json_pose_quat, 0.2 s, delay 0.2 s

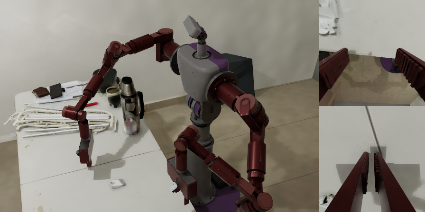R 628 -58 40, 1 0 -100, -44 -90 0, 7. L 366 405 129, -7 -2 -100, 0 -100 2, 66. Base. Head -20 54. Camera 923 1254 1279, -39 -73 -56, -88 47 0
{"right": {"position": [0.628, -0.058, 0.040], "rotation": [0.001, -0.974, 0.228, -0.002], "gripper": 0.007}, "left": {"position": [0.366, 0.405, 0.129], "rotation": [0.012, 0.999, 0.002, -0.036], "gripper": 0.066}, "base": [0.000, 0.000, 0.000], "head": [-0.341, 0.941]}

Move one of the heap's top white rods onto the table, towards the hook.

{"right": {"gripper": 0.003}, "head": [-0.340, 0.941]}
